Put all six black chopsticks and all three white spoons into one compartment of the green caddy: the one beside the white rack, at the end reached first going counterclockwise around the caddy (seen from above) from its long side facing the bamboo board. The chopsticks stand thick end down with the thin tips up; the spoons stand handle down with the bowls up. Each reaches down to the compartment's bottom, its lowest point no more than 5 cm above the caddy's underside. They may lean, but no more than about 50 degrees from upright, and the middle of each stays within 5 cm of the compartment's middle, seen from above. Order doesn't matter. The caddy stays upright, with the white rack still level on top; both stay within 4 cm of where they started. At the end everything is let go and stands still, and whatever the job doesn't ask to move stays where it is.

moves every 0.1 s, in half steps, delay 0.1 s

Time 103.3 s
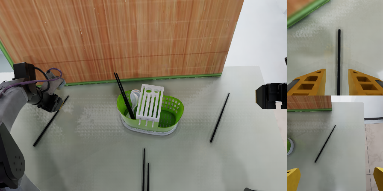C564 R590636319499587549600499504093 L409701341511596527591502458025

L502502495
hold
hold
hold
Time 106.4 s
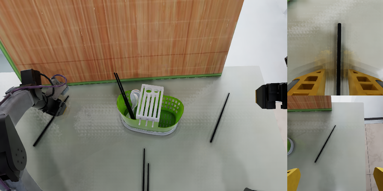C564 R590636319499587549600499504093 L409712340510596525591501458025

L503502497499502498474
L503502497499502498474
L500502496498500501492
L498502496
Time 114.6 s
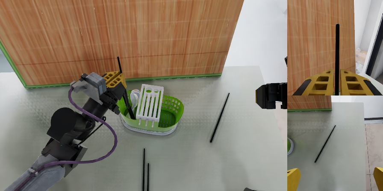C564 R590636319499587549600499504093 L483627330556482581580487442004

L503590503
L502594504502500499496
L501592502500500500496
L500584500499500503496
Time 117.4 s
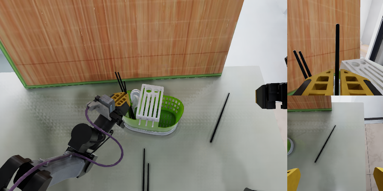C564 R590636319499587549600499504093 L484659331556486582580486442004

hold
L500502500500500500522
L500500500500500500522
L500500500500500500516
hold
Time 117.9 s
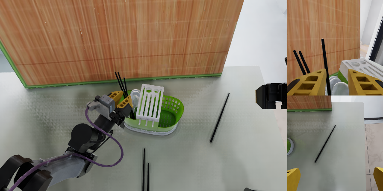C564 R590636319499587549600499504093 L484659331556486582580486442025

hold
hold
L493500488498500501500
L486502478497500503500
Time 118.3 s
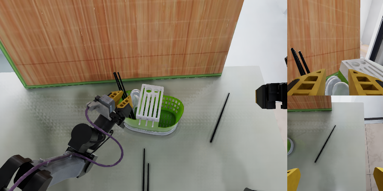C564 R590636319499587549600499504093 L483659331556487582580486442025

L470518465484496509500
L456526458478492514500
L463522468479492513500
L464532476471486514500
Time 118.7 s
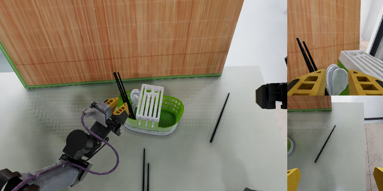C564 R590636319499587549600499504093 L480661324557493582581486443025

L462542482464480517500
L460546473458476520500
L463552470457476521500
L472566464450476521500
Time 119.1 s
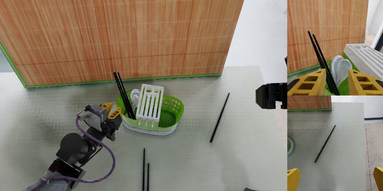C564 R590636319499587549600499504093 L475662320551505586585485450025

L471572462446476521500
L472562455445474519500
L471544452449472517500
L477532445452472516500
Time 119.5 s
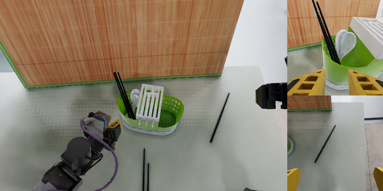C564 R590636319499587549600499504093 L474672313543530585590484460025

L476532438452472516500
L484532437454472515500
L490528437456474514500
L502528443462474512500
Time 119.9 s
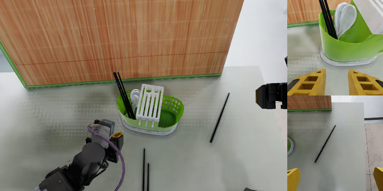C564 R590636319499587549600499504093 L475677303535551578594483469025

L511534450462474514500
L517542458468474516500
L520538465472474516500
L520530474479476513500
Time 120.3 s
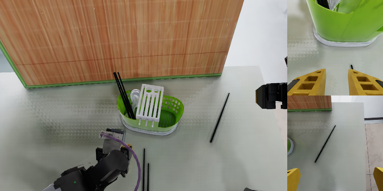C564 R590636319499587549600499504093 L482685295528568568596484477025

L518524481484476513500
L514518487488478512500
L513516490490480513500
L512512493492482512500
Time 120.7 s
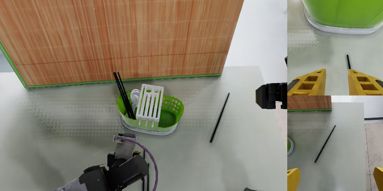C564 R590636319499587549600499504093 L488692291519576562598488484025

L513512495492484512500
L512510497492484512500
L512510497493484514500
L504502498494488511500
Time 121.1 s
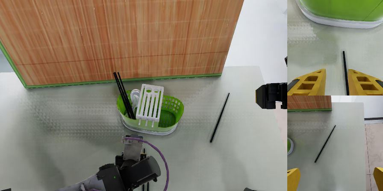C564 R590636319499587549600499504093 L492697290514581558599491489025

L503502497494490511500
L501502497494490511500
L506504498492490512500
L500502496494492511500
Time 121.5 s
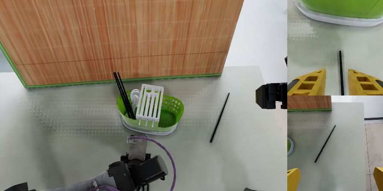C564 R590636319499587549600499504093 L495699290510582556599493492025

L498500494493494509500
L498500494491494510500
L502502495489494511500
L504504494489494511500
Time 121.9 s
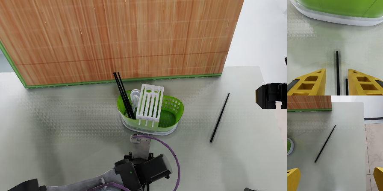C564 R590636319499587549600499504093 L497700290508584554600494494025

L499504494491494510500
L492500492493494509500
L489496494493496509500
L489492494495496509500
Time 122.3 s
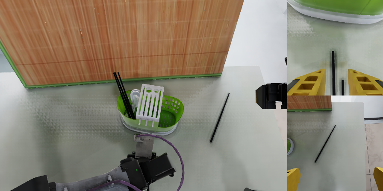C564 R590636319499587549600499504093 L499702290507585552600495495025

L489492494497496508500
L487492495497496508500
L487494495497496508500
L487494495497496508500
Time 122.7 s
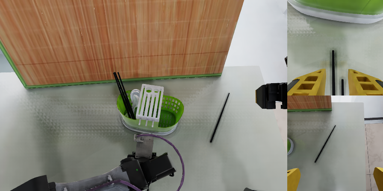C564 R590636319499587549600499504093 L499701290506586551600495495025

L487498495497498508500
L487502495497498508500
L490502496499500507500
L495502498
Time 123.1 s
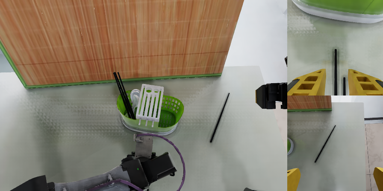C564 R590636319499587549600499504093 L498701290504586550600498497025

hold
hold
L503498503
L503498503
hold
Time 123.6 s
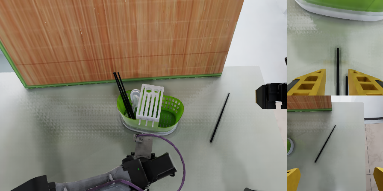C564 R590636319499587549600499504093 L497701289502587550600499497025

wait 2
L506514508503500497500
L510526513
L510526513
L504530514
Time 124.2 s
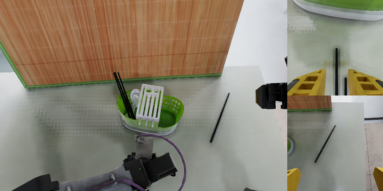C564 R590636319499587549600499504093 L498703290502587549600500497025

L499528513
L497530512
L489534511
L487530510
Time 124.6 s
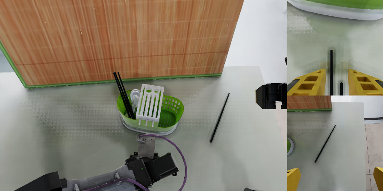C564 R590636319499587549600499504093 L500706290504586550600498496025

L487528510501500502500
L487528510
L482532510
L481532510500498504500
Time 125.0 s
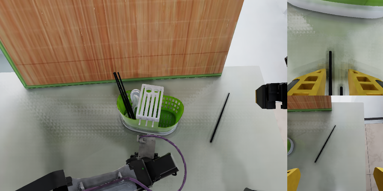C564 R590636319499587549600499504093 L500708291504586550600498496025

L482524510
L486518508
L488512507
L488510507
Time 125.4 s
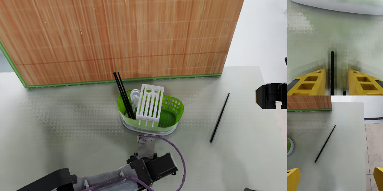C564 R590636319499587549600499504093 L499711291502587550600499497025

L488510507
L488510507
L487510505
L489508505
L494504502
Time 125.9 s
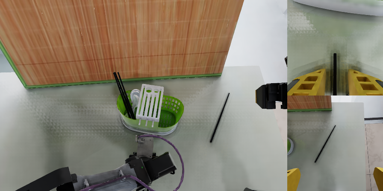C564 R590636319499587549600499504093 L498711292502587550600499498025

L496502502
L496502500
L495502498
L495504498498500501474
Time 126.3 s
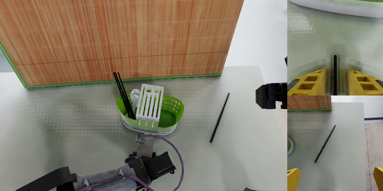C564 R590636319499587549600499504093 L498711292502586551600499497025

L497506497498500501474
L500506496497502499492
L499504494
L499504494
